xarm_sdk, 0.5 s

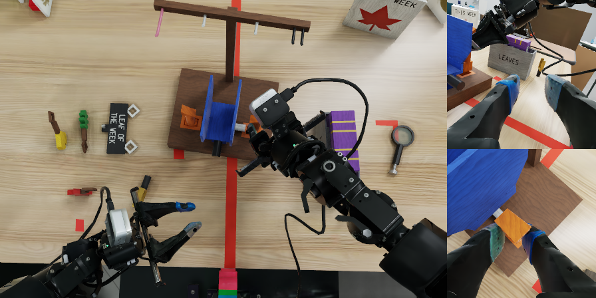R 337 -48 94, 56 42 -71, 60 -80 -1, 14. L 177 55 123, 38 -91 15, -91 -34 25, 25. Camera 132 7 822, 22 0 -98, 1 -100 0
right.set_servo_cartesian([337.2, -48.4, 94.1, -179.6, -44.7, 36.3])
right.set_gripper_position(128)
left.set_servo_cartesian([177.4, 55.0, 122.5, 59.4, -73.1, 52.3])
left.set_gripper_position(222)

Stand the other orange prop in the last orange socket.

right.set_servo_cartesian([335.8, -48.3, 85.7, -179.8, -44.0, 35.9])
right.set_gripper_position(0)
left.set_servo_cartesian([175.5, 54.1, 121.8, 59.4, -73.0, 52.2])
left.set_gripper_position(230)
